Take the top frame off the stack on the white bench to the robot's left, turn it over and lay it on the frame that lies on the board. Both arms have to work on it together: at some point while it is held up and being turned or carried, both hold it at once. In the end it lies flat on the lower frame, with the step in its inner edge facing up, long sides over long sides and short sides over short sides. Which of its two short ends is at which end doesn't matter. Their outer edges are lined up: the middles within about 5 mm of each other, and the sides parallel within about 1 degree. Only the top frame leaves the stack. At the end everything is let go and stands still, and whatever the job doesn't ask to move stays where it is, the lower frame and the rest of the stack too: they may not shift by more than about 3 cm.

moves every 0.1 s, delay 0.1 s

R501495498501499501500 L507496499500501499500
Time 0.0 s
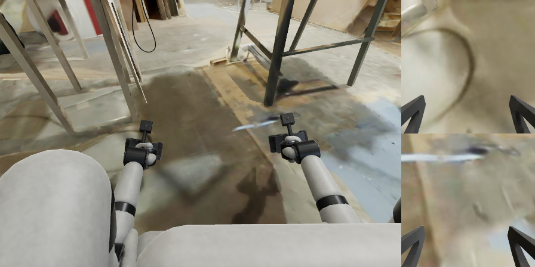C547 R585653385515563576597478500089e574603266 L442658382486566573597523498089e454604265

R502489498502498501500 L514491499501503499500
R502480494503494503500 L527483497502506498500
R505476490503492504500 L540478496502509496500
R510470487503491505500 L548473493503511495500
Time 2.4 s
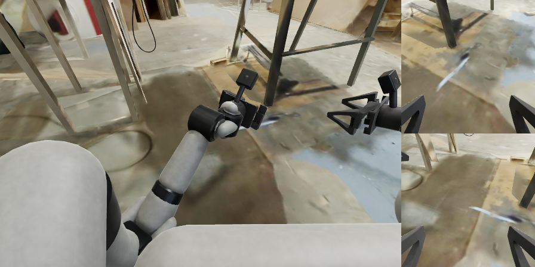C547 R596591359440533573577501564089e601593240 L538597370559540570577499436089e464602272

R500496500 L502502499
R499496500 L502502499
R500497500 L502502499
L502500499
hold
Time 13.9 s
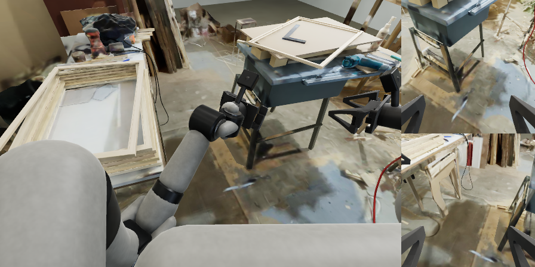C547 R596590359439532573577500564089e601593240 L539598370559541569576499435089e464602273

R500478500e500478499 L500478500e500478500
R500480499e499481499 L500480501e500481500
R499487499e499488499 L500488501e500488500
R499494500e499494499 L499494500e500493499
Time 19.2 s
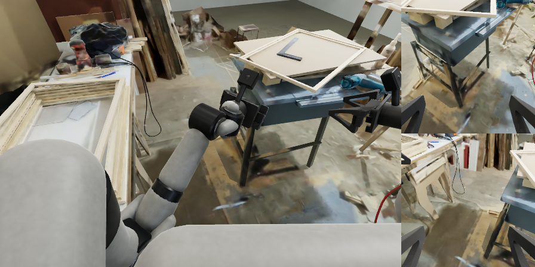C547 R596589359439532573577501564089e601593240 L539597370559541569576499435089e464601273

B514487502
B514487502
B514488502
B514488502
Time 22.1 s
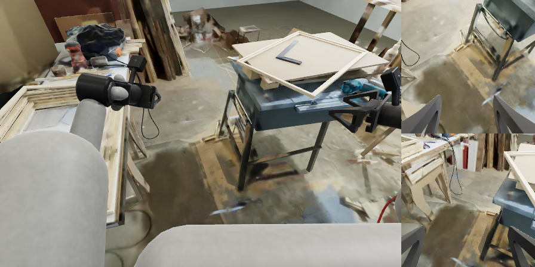C547 R596589359439532573577501564089e601593240 L456599386531564571594494465054e438590275

L433505481485483504500
L436505478486482504500
L442508476487483505500
L447511475487484505500
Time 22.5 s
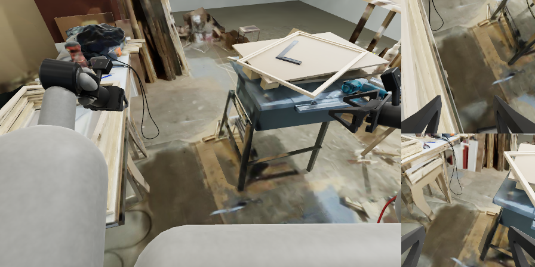C547 R596589359439532573577501564089e601593240 L430602378511578561599494489054e433585276

L458515478490487504500
L464515480492490503500
L478517487495494501500
L487519490497497500500
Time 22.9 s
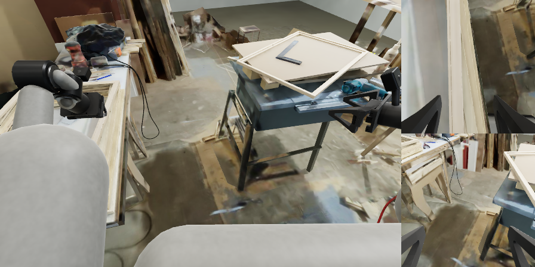C547 R596589359439532573577501564089e601593240 L415606371498585553600499506054e429582274

L493511495
L495504498
L497500500
L497499501
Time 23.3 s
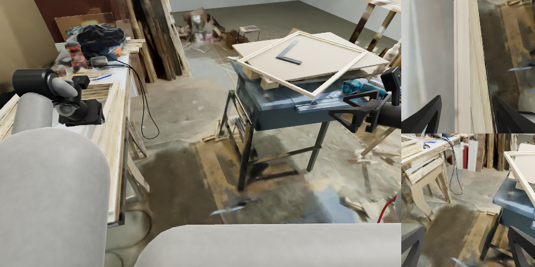C547 R596589359439532573577501564089e601593240 L413610369497586550600499507054e428583273

L497499501
L497500501
L498500500
hold
hold
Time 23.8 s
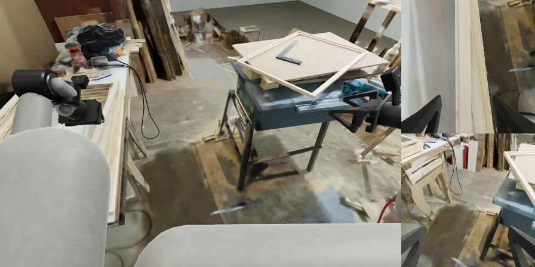C547 R596589359439532573577501564089e601593240 L413610369497586551600499507054e428583273

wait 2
L499503501
L499505501
L498507501
L499507501
L499508501
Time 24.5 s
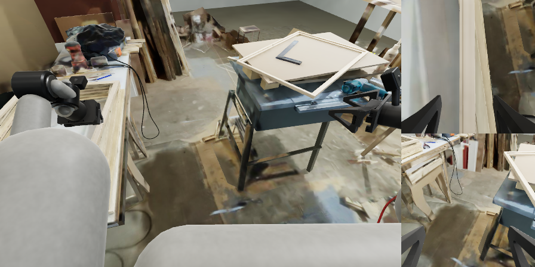C547 R596589359439532573577501564089e601593240 L411611370496585552600499508054e428583272

L501508501
L500508500499499500500
L500508500
L501508501e495495498
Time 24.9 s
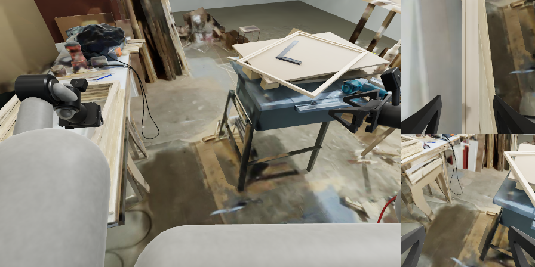C547 R596589359439532573577501564089e601593240 L410614370496586551600499509054e428583272

L503509501e495495497
L500508499
L499507499
L500507500
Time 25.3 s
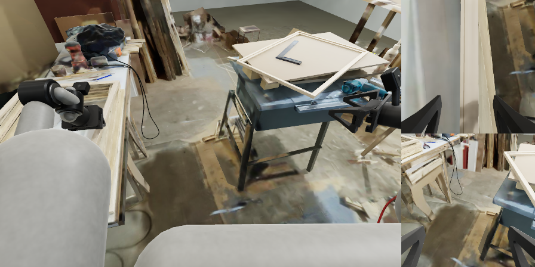C547 R596589359439532573577501564089e601593240 L411616371496586551600499509054e427582271

L501509500
L501508499
L501508499
L501509499
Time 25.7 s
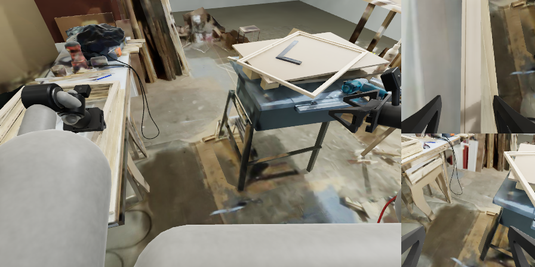C547 R596589359439532573577501564089e601593240 L410619371496586552600499510054e427583271

L501509499
L501505499499500500460
L501502499499500500460
L501501500500500500460
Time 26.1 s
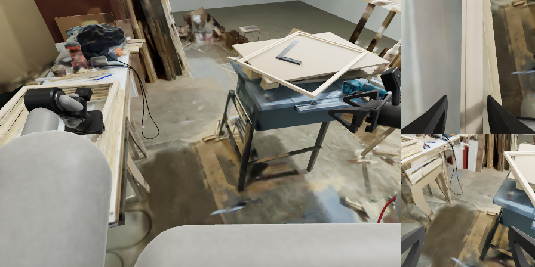C547 R596589359439532573577501564089e601593240 L410622371496586551600499510031e427583271

L501501500500500500479
L501500500500500500479
L501500500500500500479
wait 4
R500499500500500500466 L501495500
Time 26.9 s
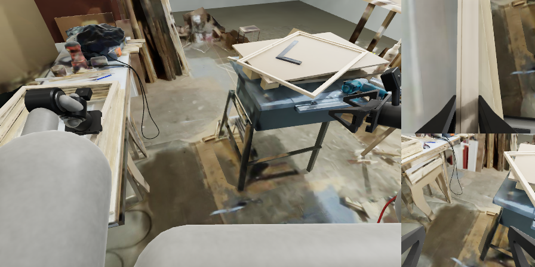C547 R596589359439532573577501564089e601593240 L410622371496586551600499510022e427583271

R500499500500500500466 L501490500
R500499500500500500480 L502481500
L503475500
L508463504500501501490
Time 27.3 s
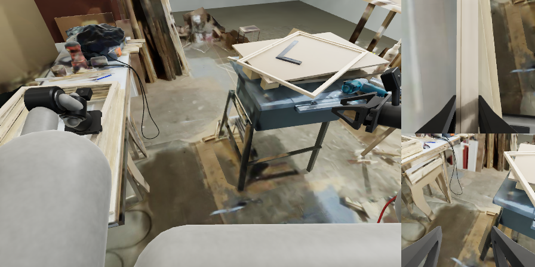C547 R596589359439532573577501564054e601593240 L411621370496587549600499510022e427583271

L511453509501502501490
L518443514502506502490
L521438516503508503490
L530435517503513504490
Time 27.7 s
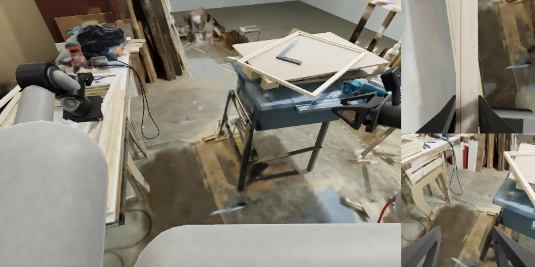C547 R596589359439532573577501564055e601593240 L417606372499587548600498505022e427577277

L533437516502516504490
R500494500 L532440515503519505490
R499489500 L533443514503520505490
R495478501501498500500 L531447512507520504490
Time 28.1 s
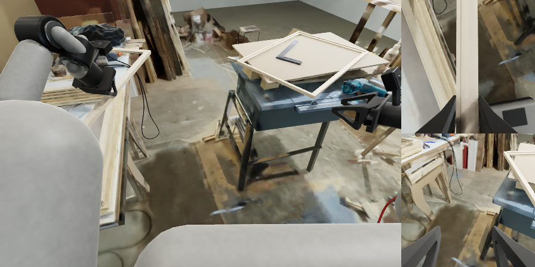C547 R596589359439532573577501564055e601593240 L432589377508587549598501482022e422563282

R491470502502495501500 L530450513511519503490
R489468502503494501500 L526458509513517502490
R487470503503493501500 L529460508514518499490e490469487
R485473503502492502500 L528466506514518497490e490476486
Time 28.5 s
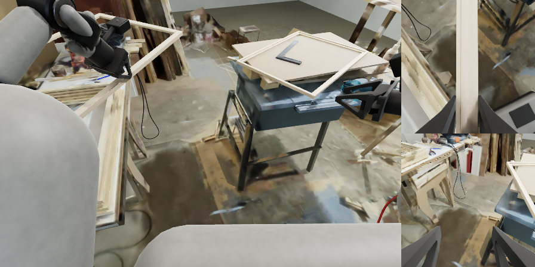C547 R594579360435529570574500568055e603590244 L448574381524581554588505453022e416545280

R485473503502492502500 L526468505514517497490
R484476503502492502500 L527472505515516495490
R484478504502492503500 L526473504515516494490
R483478504502491503500 L525477502513516493490
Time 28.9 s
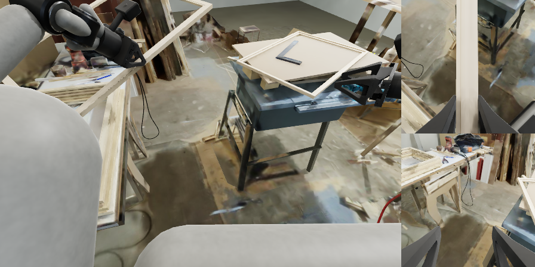C547 R588568361427525564566499575055e605587249 L460565383544568559575508434022e413541276

R483477504503491502500 L525478501513516492490
R483476503503491502500 L526478501513515490490
R482476503503491503500 L526478501512515490490
R481476504503491503500 L527479500512515489490
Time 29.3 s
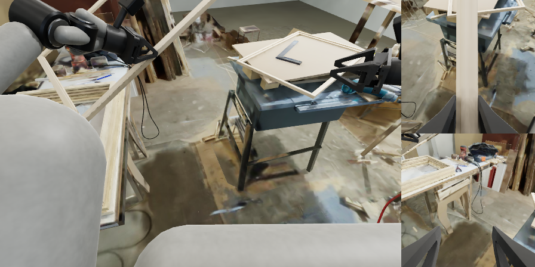C547 R581560363420521556557499582055e607584254 L470560383565551556560510421022e412545274

R480477504504490502500 L528477500512516487490
R480477504504490502500 L524479501511514486490
R481477503503490503500 L524480501510514486490
R480477503503490503500 L527479499509514485490
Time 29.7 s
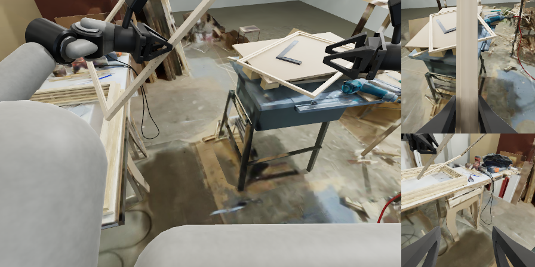C547 R574554364413517547547497588055e608581260 L480555383582532547546512412022e414552275

R479477504504491502500 L528478498509514484490
R477477503504490503500 L528480496508515484490
R477476503504490503500 L528481496507515484490
R476477504504490503500 L528480495506514483490
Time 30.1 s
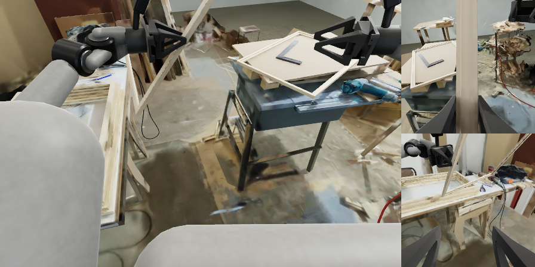C547 R564545366407512534533495594055e608576267 L491550381595506529528512405022e421563281

R475476503504490503500 L529476494506514482490
R473477503504490503500 L529475492506514481490
R472477504504490503500 L529475491505514481490
R469477504504489503500 L528476489504513481490
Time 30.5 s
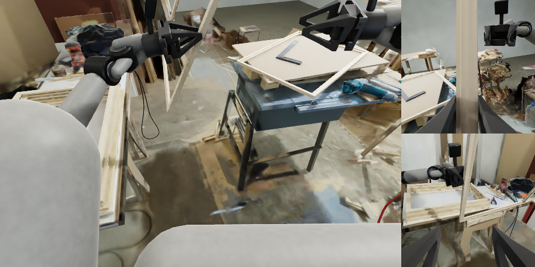C547 R554537367402507521520492598055e606572275 L502546379598482511513512402022e431571287

R468478504505490503500 L527476488504513480490
R465479504505491502500 L524478487503511481490
R464481504504491502500 L523479486503509483490
R466485503503493502500 L516484488502506487490
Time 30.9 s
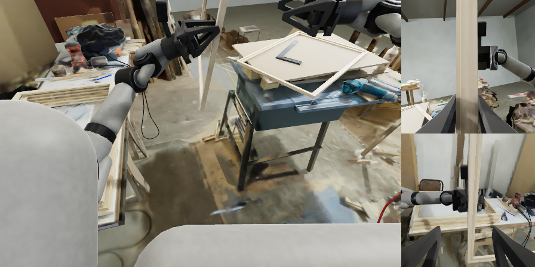C547 R541530369400502507507488599055e601568284 L512540375591459496501513401022e442577291

R468488502502495501500 L511485489502503490490
R476494502 L504489493501501494490
R483496502 L502489494502501496490
R492499502 L501487495503501498490
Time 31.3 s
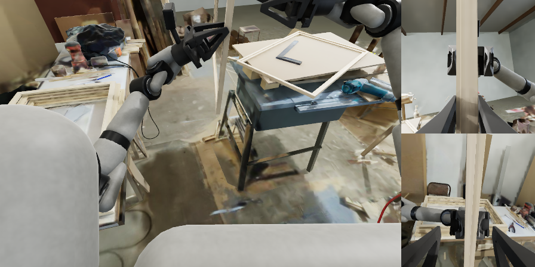C547 R530527369400500501501486599055e597566290 L516540373586450493499511401022e446581290

R496500501 L500486496503501498490
L500487496
L500487497
L500487496
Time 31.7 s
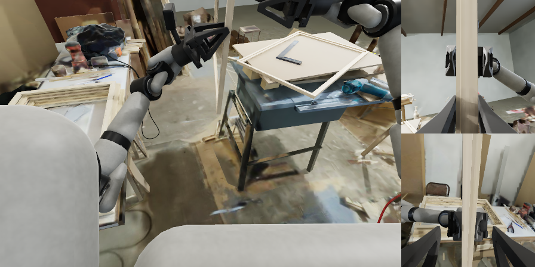C547 R529527370400500501501486599055e596566290 L516540372586449493499512401022e446581290

L500489497
L499492499
L499495500
L499497500
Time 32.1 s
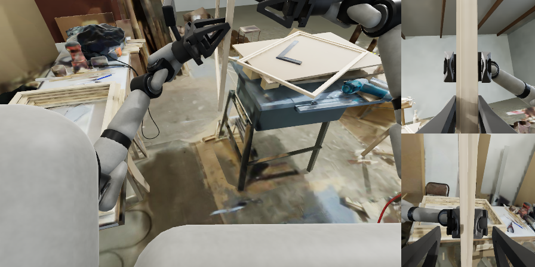C547 R528527370400500501501485599055e596566290 L516538372585448492498513401022e446581291

hold
hold
R491498500
R481498500
R478498499
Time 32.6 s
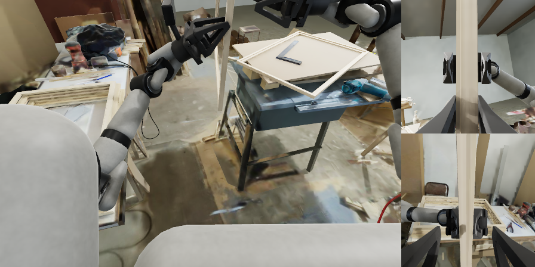C547 R526527370400501502502485599055e595566291 L516537372585448491498514401022e446581291

R481498500
R485498501499501501500
R486498500
R488498500
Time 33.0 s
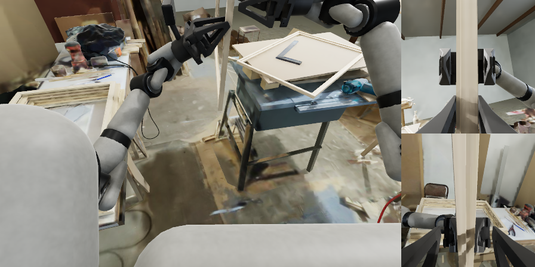C547 R518527370400500502502486599055e592567293 L516537372585448491498514401022e446581291

R489499500
R491498500
R492499500
R496499500500500500460
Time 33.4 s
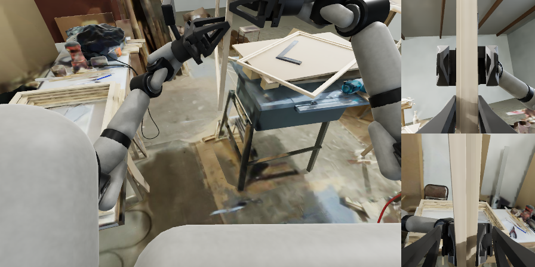C547 R514527370400500502502486599055e591567294 L516537372585448491498514401022e446581291

R498499500500500500460
R500499501500500500460
R500499500500500500478
R501499500500500500479
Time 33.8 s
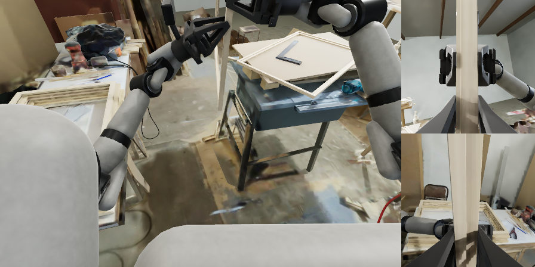C547 R513527370400500502502486599022e590567294 L516537372585448491498514401022e447581291

R501500501500500500479
R507500501500501495490 L509500500499500495490
R512500500500501490490 L516500500499501490490
R516501500500502486490 L520499500500501487490
R517502501499502487490 L520499500500502487490
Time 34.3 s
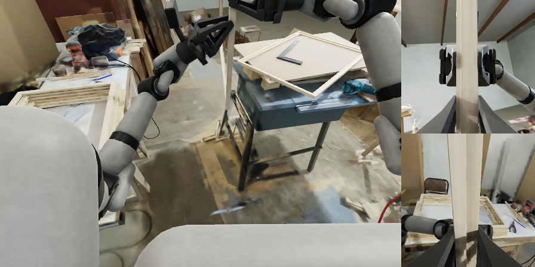C547 R515526370400508503502486599022e592564294 L519536372580441490499514401022e451583291

R511501501499501492490 L513500500500501492490
R510501500500501493490 L512500500499501493490
R510502500500501492490 L513501500499501493490
R511502500499501492490 L513500500499501492490
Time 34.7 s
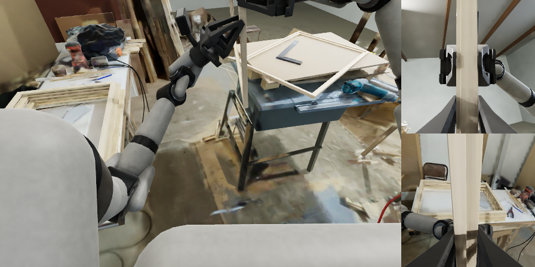C547 R519526370402519504502485599022e596558294 L524536371573433489499515401022e458585292

R507501500499501495490 L508501500499500495490
R506502501500500496490 L506501500499500496490
R506502501500500496490 L507502501499500496490
R508502501499501495490 L509500501500501495490
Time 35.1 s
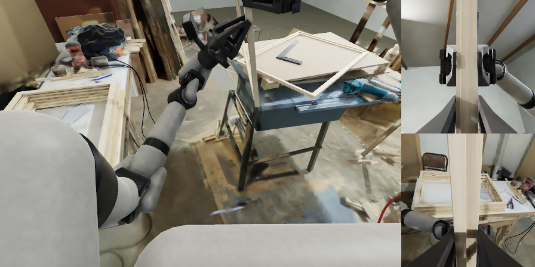C547 R522527370404527505501486599022e598554293 L527536371567427489499514401022e463587292

R508501500499501495490 L509501500499501495490
R507501500500501495490 L509500500499500495490
R505501500500500496490 L506501501499500496490
R504502501 L504501500
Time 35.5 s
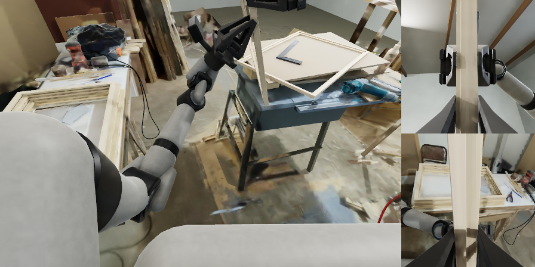C547 R524527370406533506502485599022e599551293 L530536371562422488499515401022e468587293

R502501500 L502502500
R502501500 L501502501
R502501500
R502501500 L501501500
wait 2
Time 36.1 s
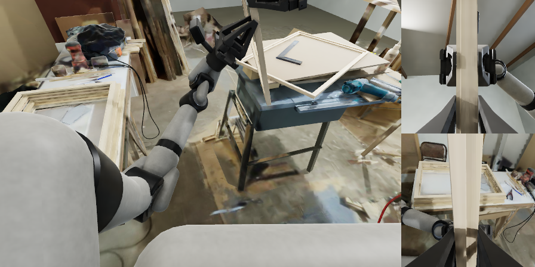C547 R524527370406535506502486599022e600550293 L531536371561422488499514401022e470587293

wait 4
B504496500
B509493501
B513491501
B515489501
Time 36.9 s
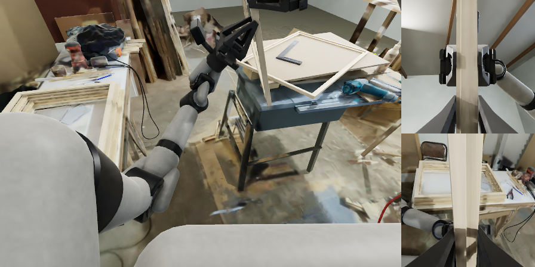C547 R525527370406535506501486599022e600550292 L531536371561422488499514401022e470587293

B516489501
B515489501
B515489501
B515489501
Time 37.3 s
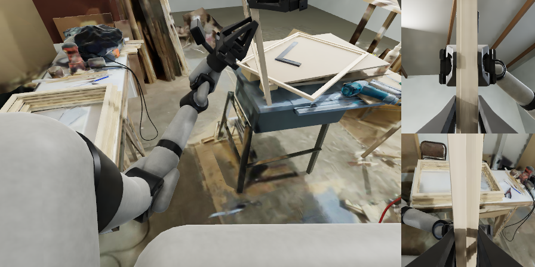C547 R525528370406535506501486599022e600550292 L531536371561422488499514401022e470588293

B516489502
B516489502
B516489502
B516489501
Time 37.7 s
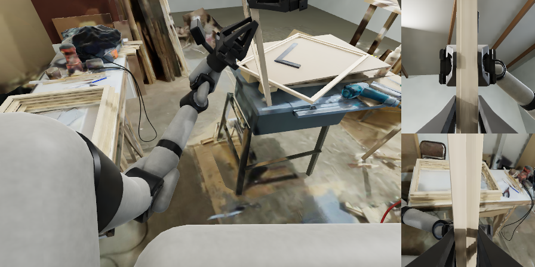C547 R525528370406535506501486599022e600550292 L531536371561422488499514401022e470588293

B516489501
B516489501
B515489501
B515489502
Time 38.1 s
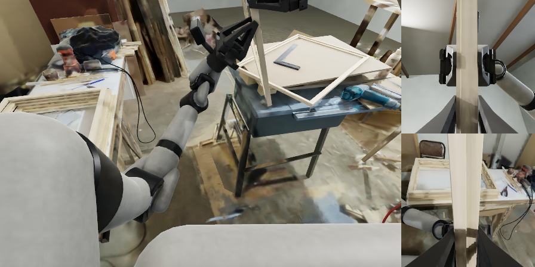C547 R525528370406535506501486599022e600550292 L531536371561422488499514401022e470588293

B515489502
B516489502
B516489501
B516489501
